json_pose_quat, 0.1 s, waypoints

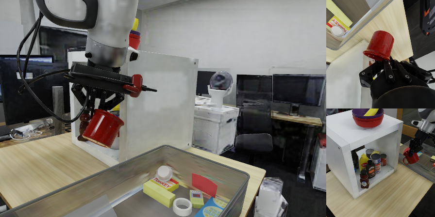R 455 -145 228, 13 45 -88, -78 60 19, 12. Camera 131 -598 360, 81 56 -20, 58 -81 5
{"arm": {"position": [0.455, -0.145, 0.228], "rotation": [0.159, -0.407, 0.881, 0.180], "gripper": 0.012}}

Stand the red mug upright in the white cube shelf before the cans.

{"arm": {"position": [0.464, -0.101, 0.207], "rotation": [0.229, -0.422, 0.864, 0.153], "gripper": 0.000}}
